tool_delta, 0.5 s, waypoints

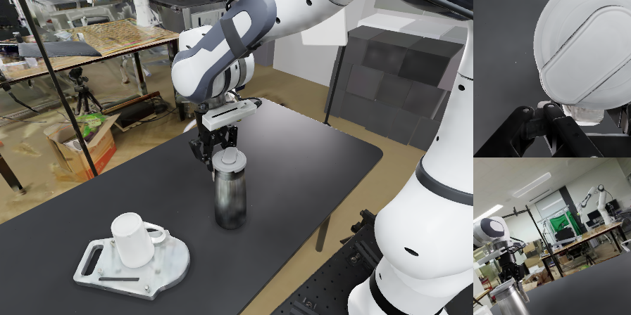R -48 502 587, 13 98 -18, -80 0 -60, 52. Camera 687, 0 63 77, 100 0 0

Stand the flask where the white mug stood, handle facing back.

R501500500500500500460
